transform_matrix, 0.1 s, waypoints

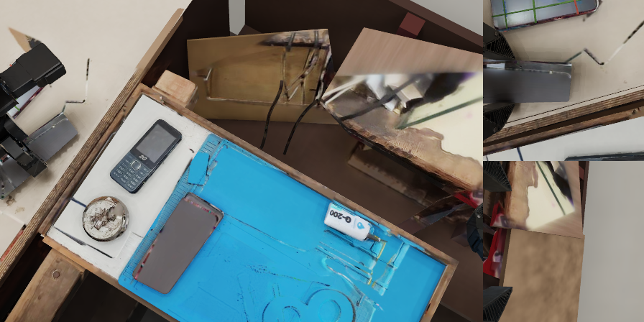R 472 -219 107, 80 13 -59, 16 -99 0, 108. L 189 482 29, -1 0 -100, -28 -96 0, 56. Camera 141 54 878, 24 14 -96, 51 -86 0
right matrix: 0.584 0.162 0.795 0.472 0.095 -0.987 0.132 -0.219 0.806 -0.002 -0.592 0.107; gripper: 0.108
left matrix: 0.961 -0.278 -0.010 0.189 -0.278 -0.961 0.000 0.482 -0.010 0.003 -1.000 0.029; gripper: 0.056

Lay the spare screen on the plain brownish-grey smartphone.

left matrix: 0.955 -0.297 -0.005 0.191 -0.297 -0.955 0.003 0.421 -0.005 -0.001 -1.000 0.051; gripper: 0.015
